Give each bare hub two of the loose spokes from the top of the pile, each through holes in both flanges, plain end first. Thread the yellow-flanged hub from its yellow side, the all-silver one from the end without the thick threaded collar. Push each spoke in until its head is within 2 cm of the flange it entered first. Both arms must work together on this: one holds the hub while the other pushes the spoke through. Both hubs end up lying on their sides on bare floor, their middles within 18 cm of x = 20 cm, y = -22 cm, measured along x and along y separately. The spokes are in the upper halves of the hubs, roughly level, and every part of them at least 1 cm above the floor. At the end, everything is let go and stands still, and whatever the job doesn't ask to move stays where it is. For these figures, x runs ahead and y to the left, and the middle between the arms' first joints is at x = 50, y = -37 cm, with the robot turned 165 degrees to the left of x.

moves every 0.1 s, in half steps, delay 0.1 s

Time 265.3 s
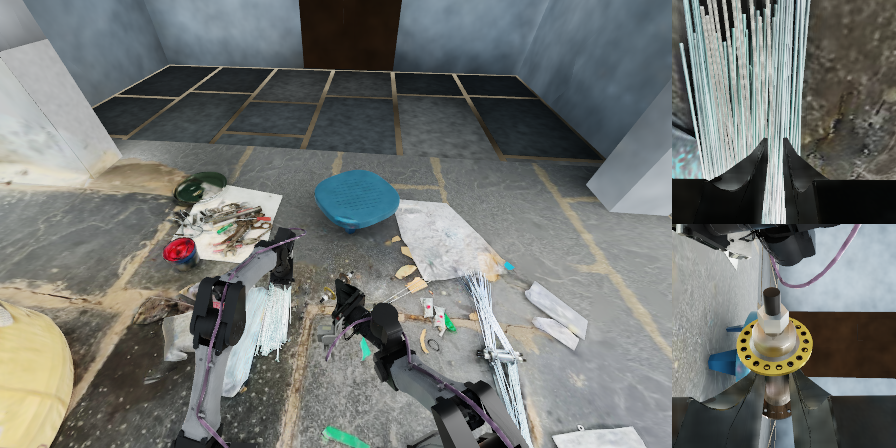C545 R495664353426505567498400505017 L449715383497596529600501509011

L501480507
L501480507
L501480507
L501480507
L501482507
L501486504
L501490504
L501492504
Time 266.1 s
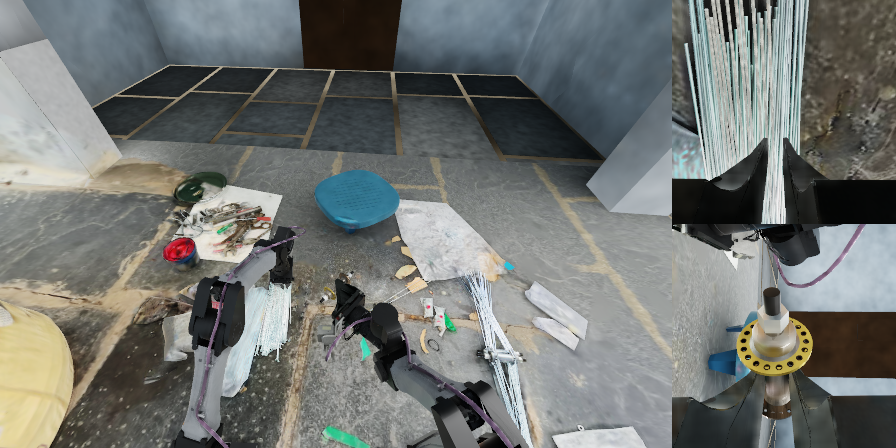C545 R495664353426505567498400505017 L449714383497595530600500509011

L501492504
L501492504
L501492504
L501492504
L506496503501500496500
L511500500501502493500
L511500500500502492500
L511502497499502493500
L509504494497502494500
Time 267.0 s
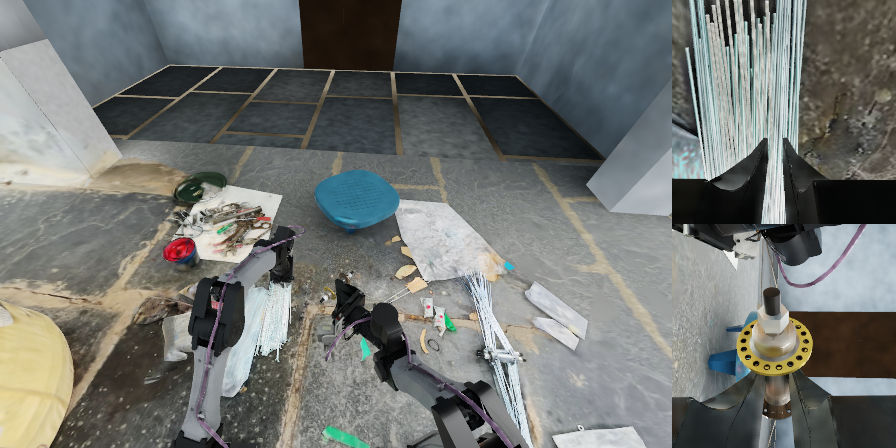C545 R495664353426505567498400505017 L449714384498595531600500509011

L509504494497502494500
L507504496
L507504496
L507504496
L507504496
L507504496
L504504496
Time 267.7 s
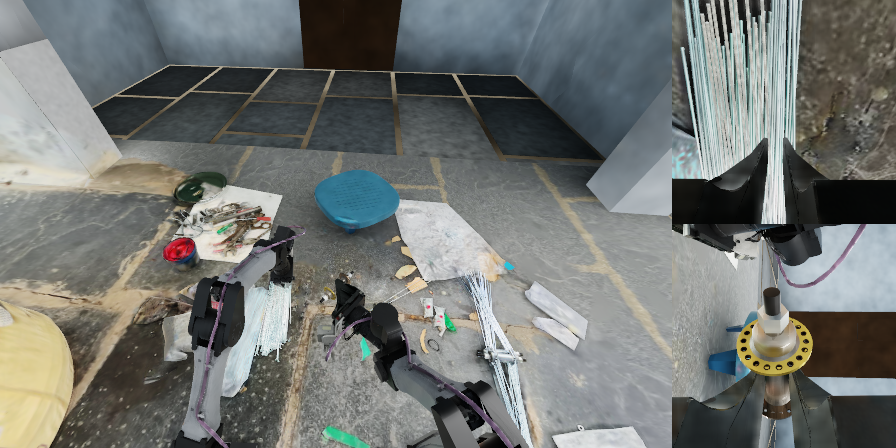C545 R495664353426505567498400505017 L449714384499595531600498508011

L503502497
L501504496
L500504497
L500502497
L500502497
L500504497
L500504497
L500504497
hold
L500504497
L500504497
hold
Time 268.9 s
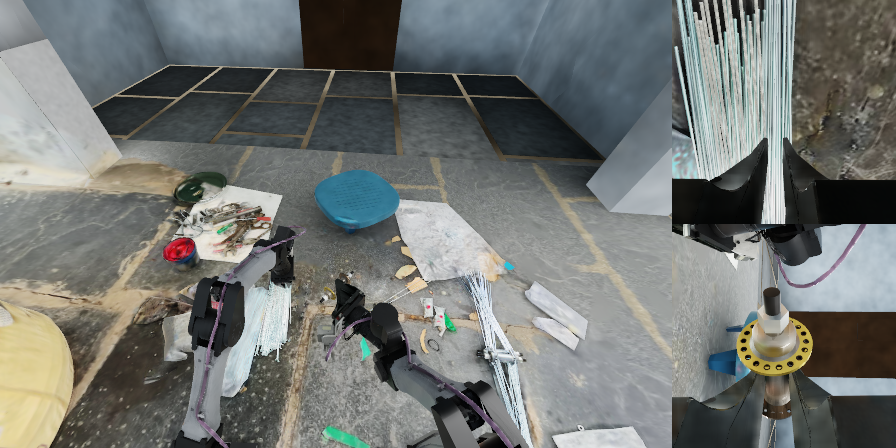C545 R495664353426505567498400505017 L450714383500595531600497508011

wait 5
L499506501
L500512500
L500514500
L499516499
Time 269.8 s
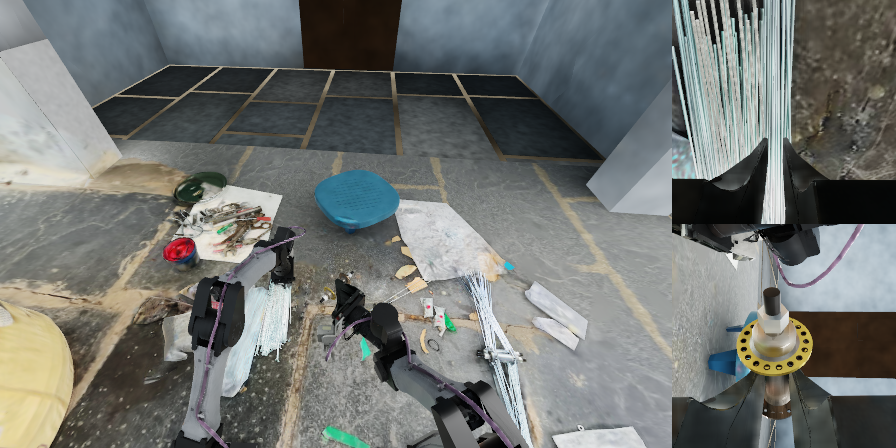C545 R495664353426505567498400505017 L450715383501595531600497508011

L499516499
L499516499
L499514499
L499512499
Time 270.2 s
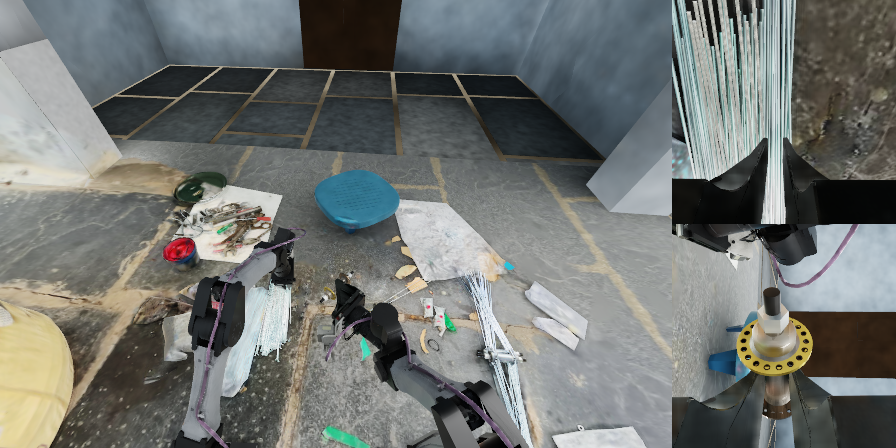C545 R495664353426505567498400505017 L450716383501595531600497508011

L499512499499500501489
L499512499499500501489
L497514497
L499512496
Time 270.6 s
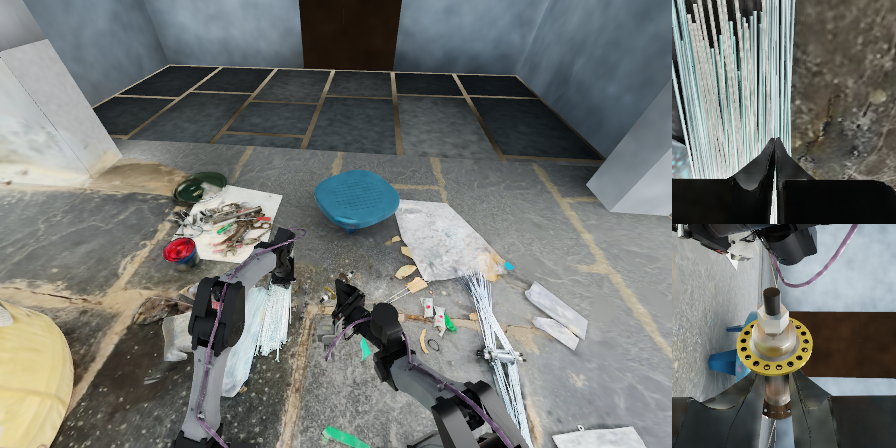C545 R495664353426505567498400505017 L450716384501595532600496508000

L499512496
L499512496
L499484496
L499454496
L500450500
L506448520507500499500
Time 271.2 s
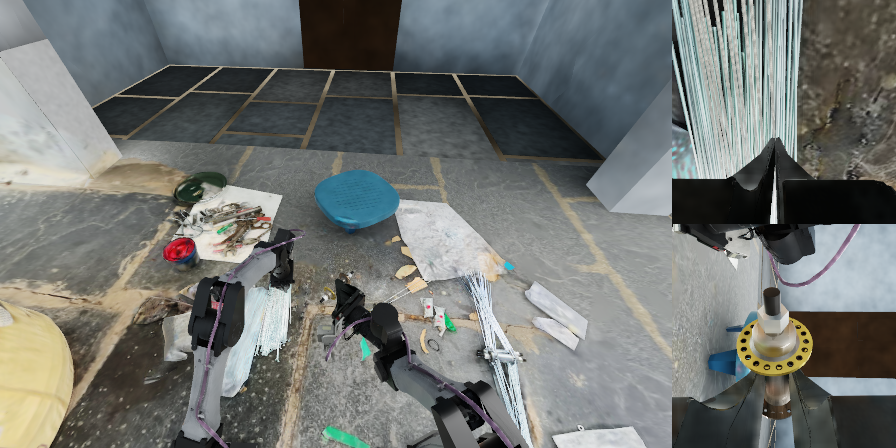C545 R495664353426505567498400505017 L449715380499596526600498508000

L507456527511500497514
L506468523510500499510
L506478520508500497507
L506484520508500497500
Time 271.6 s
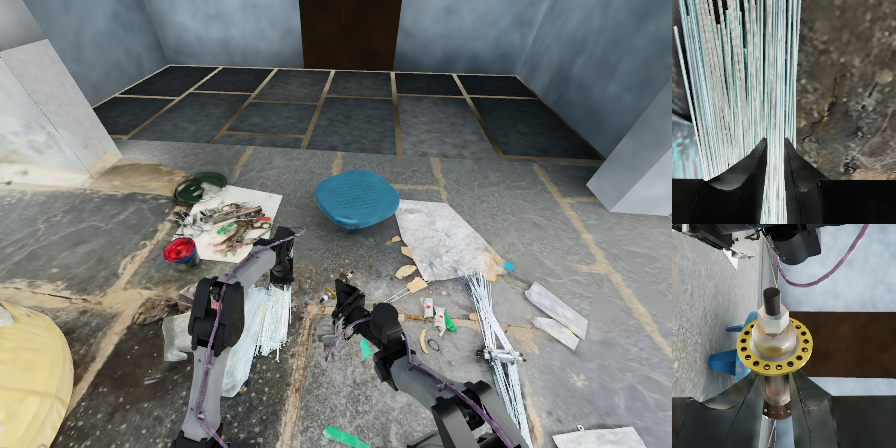C545 R495664353426505567498400505017 L450713381500596526600498508011

L506490520508500497500
L503496517507500499500
L501498510
L500498506
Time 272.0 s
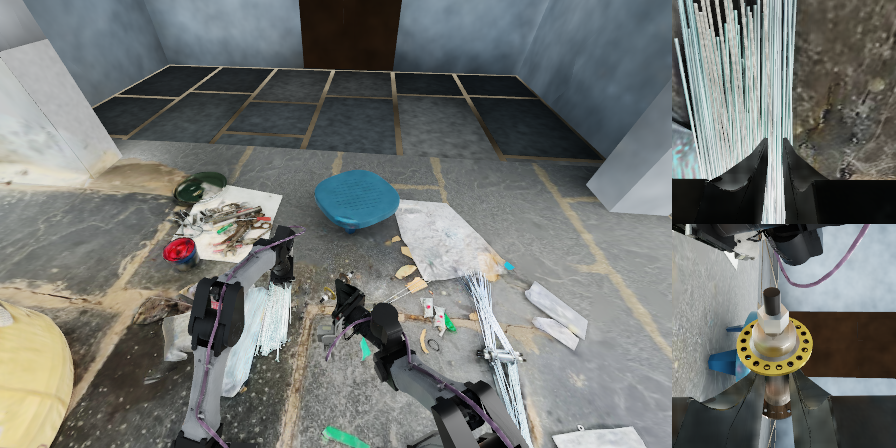C545 R495664353426505567498400505017 L450713383500596529600497508010

hold
L500498503
hold
L500498503
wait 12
L500502503
L500506503
L500512500
L499518499
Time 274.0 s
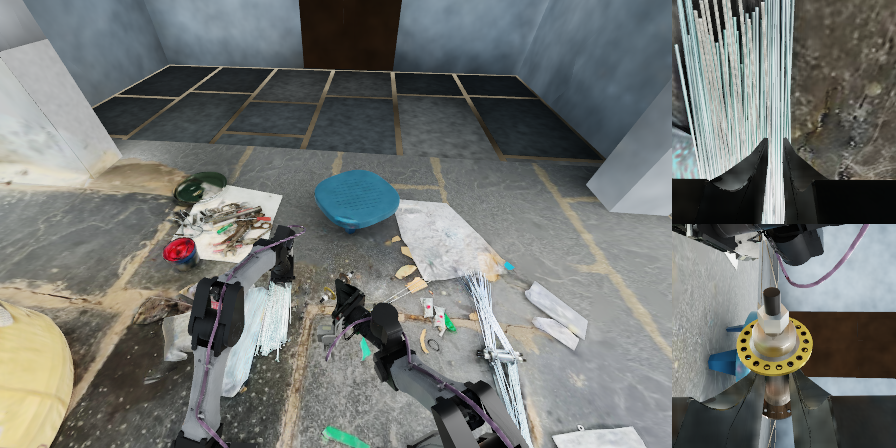C545 R495664353426505567498400505017 L450713384501595531600497508010

L499524493
L497530489
L494534486493500501500
L494534486493500501500
